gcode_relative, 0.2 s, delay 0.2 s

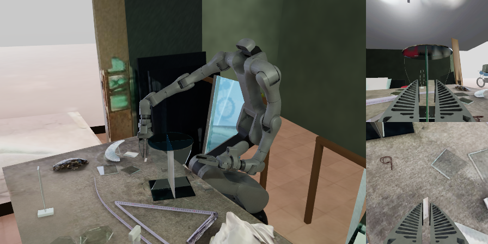R 593 -181 32, 12 32 -94, 94 -34 0, 17. L 378 225 164, 96 -9 27, -9 -100 -1, 39. Camera 1006 1690 959, -32 -88 -34, -94 34 0

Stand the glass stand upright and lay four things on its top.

T1 G91 G1 X0.0 Y0.0 Z-3.1 A0.0 B0.0 C0.0 S17.2
T2 G91 G1 X0.0 Y0.0 Z0.0 A0.0 B0.0 C0.0 S39.8
